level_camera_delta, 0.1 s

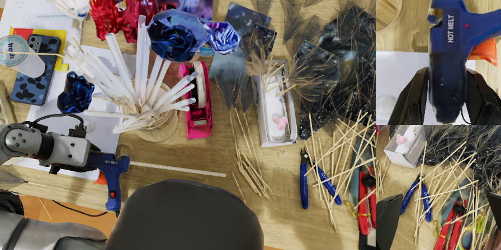R 360 523 -13, -29 58 76, 94 3 33, 82. L -198 663 75, 60 79 -11, -17 -1 -99, 32. Camera 708, 0 98 22, 100 0 0

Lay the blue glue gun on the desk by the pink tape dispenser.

R500500500500500500501 L507501492500500502485
